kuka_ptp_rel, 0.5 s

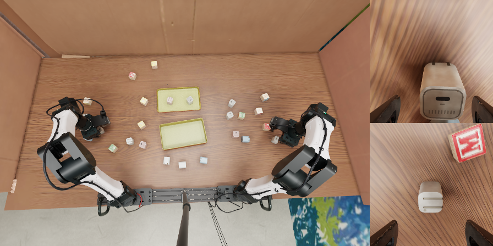R joints -41 104 77 -67 -1 -100, 241 -464 87, -1 1 -100, 86 -52 -1, 60. L joints 30 115 79 -53 -1 94, 318 436 29, 0 1 -100, -90 -43 0, 60. Camera 65 1 932, 29 -1 -96, -4 -100 0

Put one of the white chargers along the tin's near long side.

R: GRIP(59.3)
L: PTP_REL {A1 0.08, A2 1.01, A3 -0.38, A4 1.09, A5 0.02, A6 0.10}
L: GRIP(56.6)
